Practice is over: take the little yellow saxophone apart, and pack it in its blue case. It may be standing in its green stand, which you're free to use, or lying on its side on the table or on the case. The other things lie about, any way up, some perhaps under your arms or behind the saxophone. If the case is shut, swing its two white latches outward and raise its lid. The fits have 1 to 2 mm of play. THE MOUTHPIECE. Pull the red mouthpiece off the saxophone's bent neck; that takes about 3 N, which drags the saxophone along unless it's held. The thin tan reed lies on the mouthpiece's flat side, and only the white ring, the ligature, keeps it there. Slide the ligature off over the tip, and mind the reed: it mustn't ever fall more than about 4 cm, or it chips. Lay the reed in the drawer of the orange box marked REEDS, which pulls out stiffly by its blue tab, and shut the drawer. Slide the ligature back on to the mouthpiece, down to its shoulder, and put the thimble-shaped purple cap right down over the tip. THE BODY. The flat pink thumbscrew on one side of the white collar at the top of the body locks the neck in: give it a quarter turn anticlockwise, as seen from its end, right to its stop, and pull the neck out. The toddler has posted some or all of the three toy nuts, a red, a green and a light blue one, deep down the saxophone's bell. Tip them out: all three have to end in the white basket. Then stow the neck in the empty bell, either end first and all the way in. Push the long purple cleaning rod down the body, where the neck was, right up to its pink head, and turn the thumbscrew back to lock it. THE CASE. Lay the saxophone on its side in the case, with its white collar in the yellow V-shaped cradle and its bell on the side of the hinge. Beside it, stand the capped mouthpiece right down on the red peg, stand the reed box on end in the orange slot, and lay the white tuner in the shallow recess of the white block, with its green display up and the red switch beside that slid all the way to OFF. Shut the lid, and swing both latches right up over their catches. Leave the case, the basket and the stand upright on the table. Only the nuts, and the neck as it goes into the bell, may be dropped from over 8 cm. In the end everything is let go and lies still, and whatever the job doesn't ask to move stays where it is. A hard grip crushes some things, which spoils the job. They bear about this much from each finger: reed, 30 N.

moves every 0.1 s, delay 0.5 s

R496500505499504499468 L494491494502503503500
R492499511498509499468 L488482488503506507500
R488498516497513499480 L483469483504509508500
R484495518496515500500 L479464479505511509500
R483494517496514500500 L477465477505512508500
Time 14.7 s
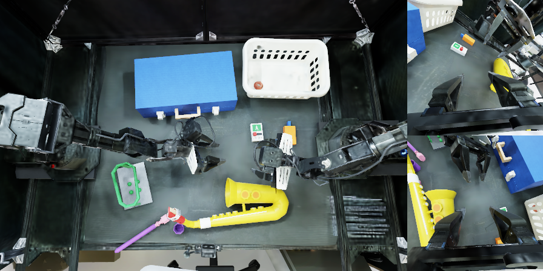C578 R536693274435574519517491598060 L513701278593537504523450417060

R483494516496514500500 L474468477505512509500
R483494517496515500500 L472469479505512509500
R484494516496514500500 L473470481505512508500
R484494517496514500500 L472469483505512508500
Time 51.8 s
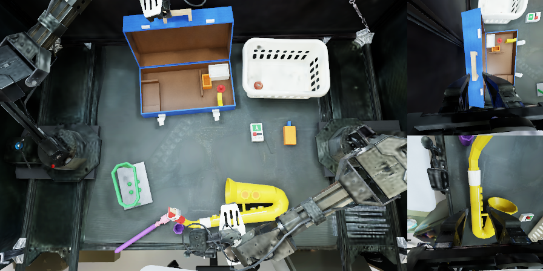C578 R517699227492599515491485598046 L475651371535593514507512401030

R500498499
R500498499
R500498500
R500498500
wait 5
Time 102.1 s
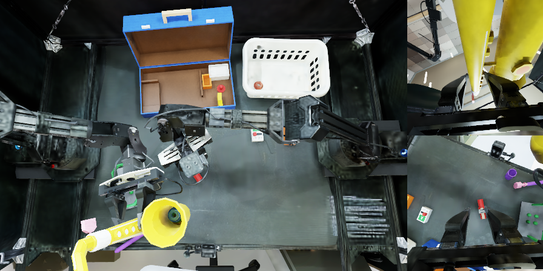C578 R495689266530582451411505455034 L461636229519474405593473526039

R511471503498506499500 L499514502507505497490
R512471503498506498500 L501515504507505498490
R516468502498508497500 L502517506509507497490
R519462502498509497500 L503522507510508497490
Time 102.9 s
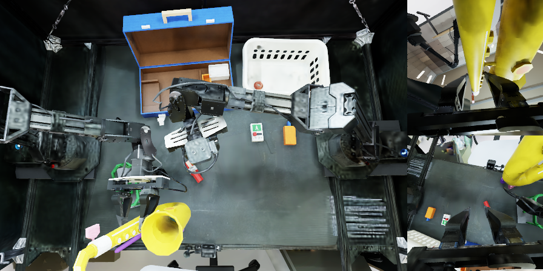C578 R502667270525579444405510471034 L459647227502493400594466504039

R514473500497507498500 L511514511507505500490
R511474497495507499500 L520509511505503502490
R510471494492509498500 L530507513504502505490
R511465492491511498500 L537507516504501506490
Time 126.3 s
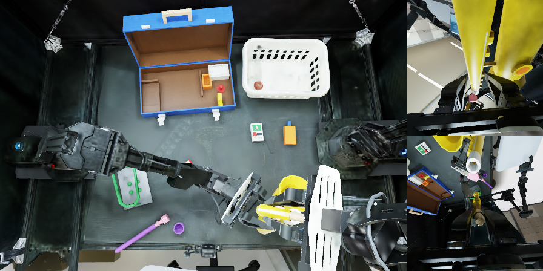C578 R527617241451587503478490403018 L545656231581467452556523579039

L520478535478500504490
L520486542479499503490
L516494535485499502490
L512498534486500500490
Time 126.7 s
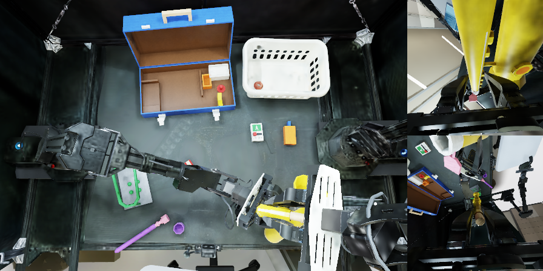C578 R527617241451587503478490403018 L554649234586470458551547572039

L510497535484501499490
L509498534485501499490
L508498540485501498490
L506499543485501497490
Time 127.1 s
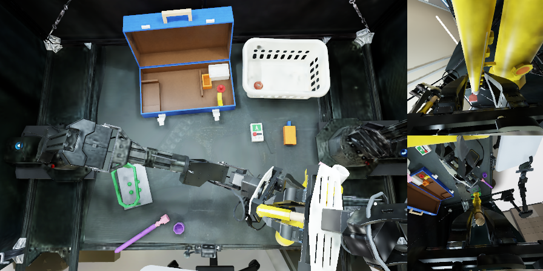C578 R527617241451587503478490403018 L559640244586463466550565557039

L505500544485501496490
L503500546486501495490
L500501546487502494490
L499502546487502493490
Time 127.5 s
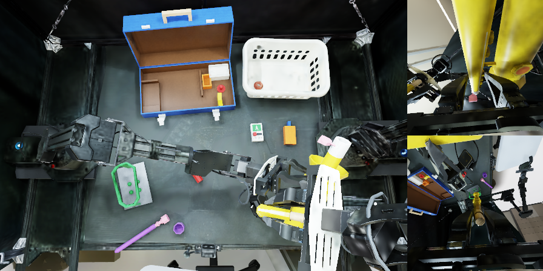C578 R527617241451587503478490403018 L562636255585456471553573544039

L500504534490501496490
L498505534491502496490
L495505536490503494490
L493506541490503493490
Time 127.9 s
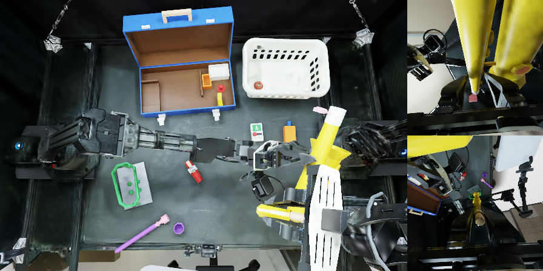C578 R527617241451587503478490403018 L562633267582447477557575533039

L496507535493501495490
L495507537493501495490
L493508537492503495490
L491508542491504494490
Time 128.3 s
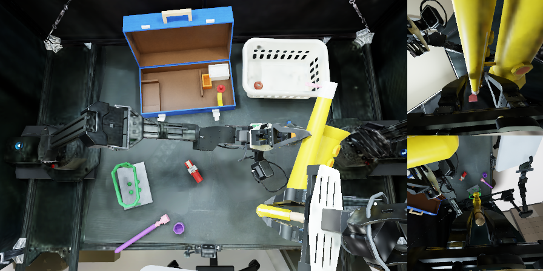C578 R527617241451587503478490403018 L559631281576437482565573521039

L495509534493502496490
L494510535494502496490
L492512536494503495490
L489512541493504494490
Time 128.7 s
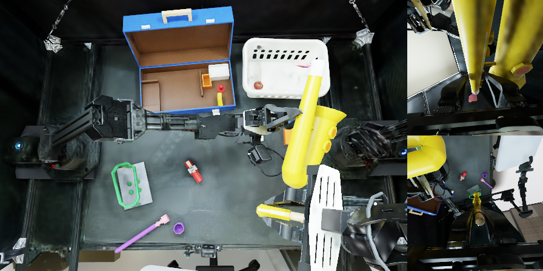C578 R527617241451587503478490403018 L556631292570430486572568513039

L493512533495503496490
L493513535496503497490
L492514535496504497490
L490516540495505497490
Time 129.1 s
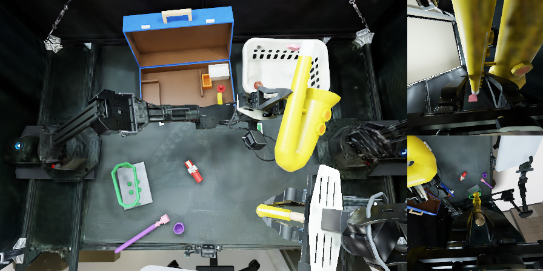C578 R527617241451587503478490403018 L553630302564424489577564506039

L493514533496503498490
L494516535497503500490
L496519536498505501490
L496522540499506501490
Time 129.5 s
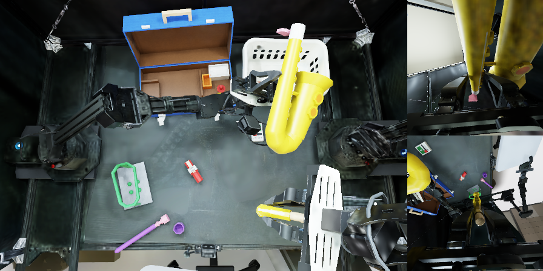C578 R527617241451587503478490403018 L548631313558419491581558499039

L498519533499503502490
L504522533500501506490
L512527531501502511490
L517532531502503513490
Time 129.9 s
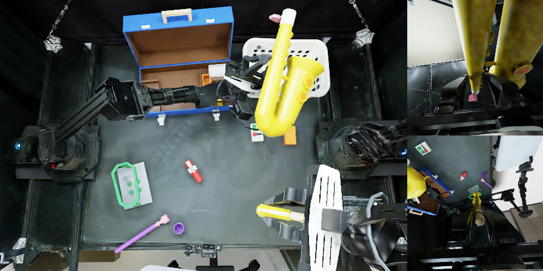C578 R527617241451587503478490403018 L544633325553416491584554492039

L518530531499501516490
L519528529496499517490
L516519522489499516490
L512512515483500514490
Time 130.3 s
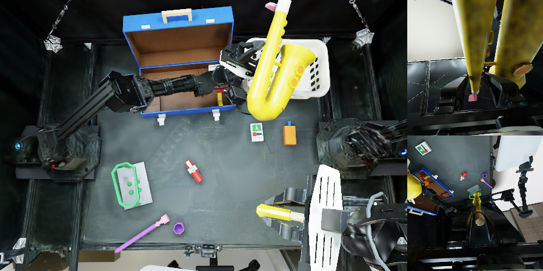C578 R527617241451587503478490403018 L543637336554417488582556488039

L508504511479500513490
L506494508478500511490
L507495507478501511490
L507497507478501511490
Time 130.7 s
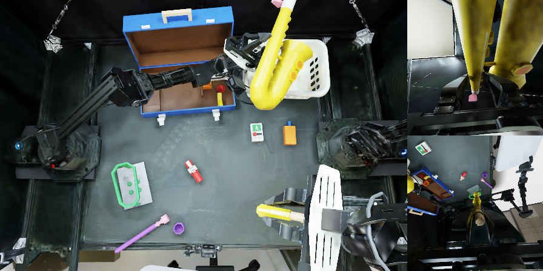C578 R527617241451587503478490403018 L547644345566426487573567487039

L507500509479501512490
L506501509479501512490
L506502509479501512490
L506503509478501511490
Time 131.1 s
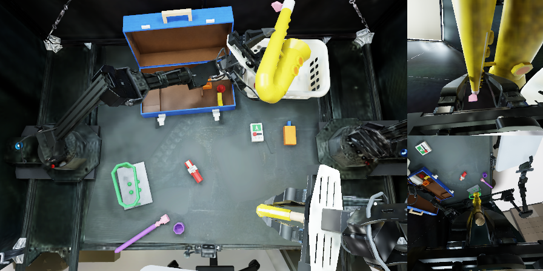C578 R527617241451587503478490403018 L551648351578437505561574471039

L506505508478501512490
L506505508479501511490
L506506506480502511490
L505505505483502509490
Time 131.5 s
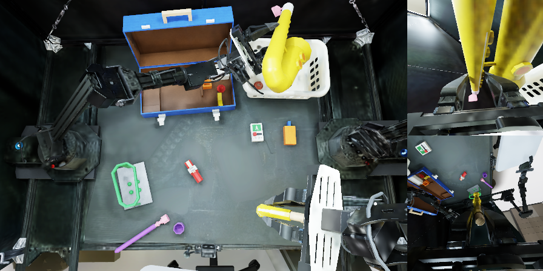C578 R527617241451587503478490403018 L553649354585449517552572454039

L504502504486501507490
L503500504488501506490
L503496504488501505490
L503494504489501505490
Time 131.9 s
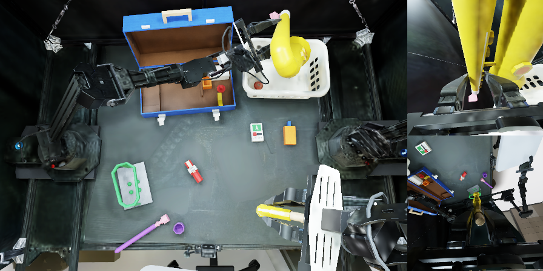C578 R527617241451587503478490403018 L555652358591469528542563434039

L502494504492501504490
L501491503496500501490
L500489503
L499489503
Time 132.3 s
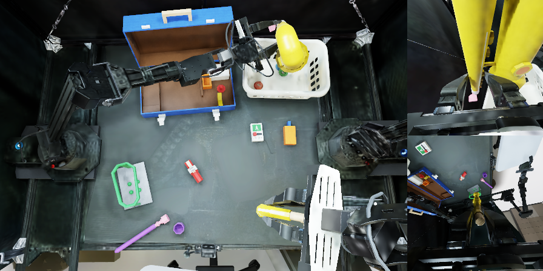C578 R527617241451587503478490403018 L556657360594484531535553423039

L499489502
L499490502
L499492502
L499493502
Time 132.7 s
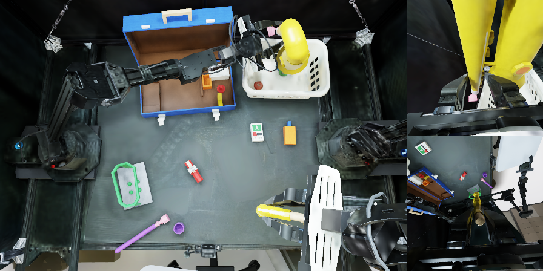C578 R527617241451587503478490403018 L557658360595492532532547418039

L499496502
L499499502
hold
hold
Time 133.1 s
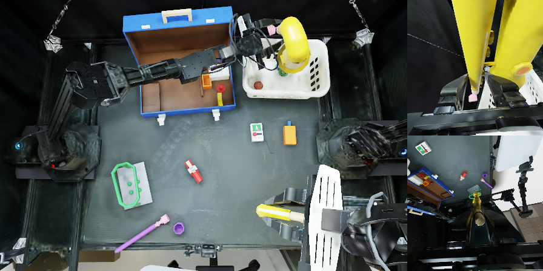C578 R527617241451587503478490403018 L557657360594491532532547418039

hold
hold
hold
L500492500
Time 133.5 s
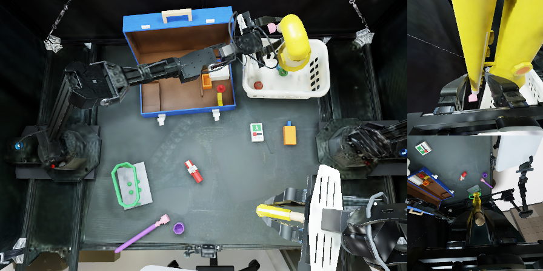C578 R527617241451587503478490403018 L557655361594490532533547418039

L500483500
L499480498507501500490
L497482497514501500490
L496489496520501501490
L495494495522501501490
L493500493522501501490
L492504493522502501490
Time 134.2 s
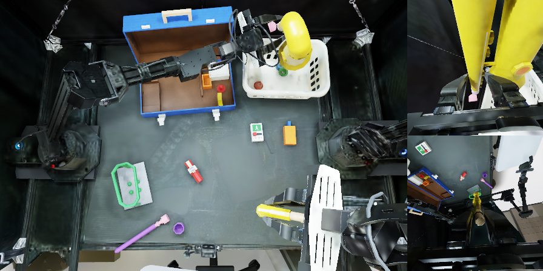C578 R527617241451587503478490403018 L557653361594490532533548418039

L491504492522502501490
L490503491522502501490
L489504491522501501490
L489505489522502501490
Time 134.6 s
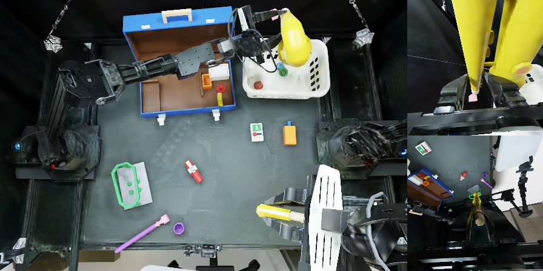C578 R527617241451587503478490403018 L556647360595484528532563429039

L488505489521502501490
L488506489521502501490
L487506489521502501490
L487506489521502500490
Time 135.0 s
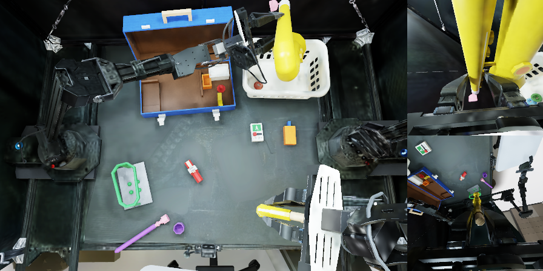C578 R527617241451587503478490403018 L553645357595478521530581449039

L486506488521503500490
L486508487521503500490
L485507486521503500490
L485508486521503500490
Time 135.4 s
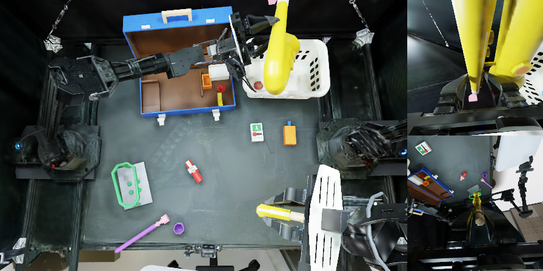C578 R527617241451587503478490403018 L549643353596473511529593476039

R502500513498502500490 L485508486521504500490
R503502527496505499490 L484509486521504499490
R504502539495507499490 L485509488517504499490
R504504544494508498490 L487510490514503500490
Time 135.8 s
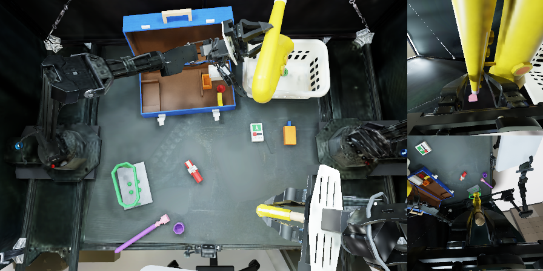C578 R527617241451587503478490403018 L544642348596471499529596502039

R504505544494508498490 L489509489513503500490
R503506529496505498490 L493510494508502501490
R503506528496505499490 L493511494507502501490
R504507531495505498490 L491510493509503500490
